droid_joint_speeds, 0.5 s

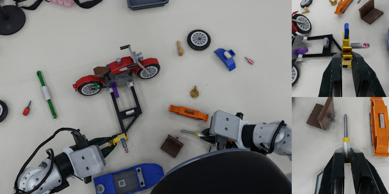R joints 14 -67 13 -42 36 32 21, 175 -119 30, 35 61 -71, 86 -50 0, 8. L joints -2 70 -22 -19 -20 -15 -38, 211 93 72, 27 -84 -47, -93 -9 -36, 11. Camera 76 54 684, 33 -10 -94, -28 -96 0

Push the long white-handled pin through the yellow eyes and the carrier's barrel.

[0.00, 0.00, 0.00, 0.00, 0.00, 0.00, 0.00, 1.00, -0.03, -0.14, -0.06, 0.27, 0.15, -0.28, -0.06, 1.00]
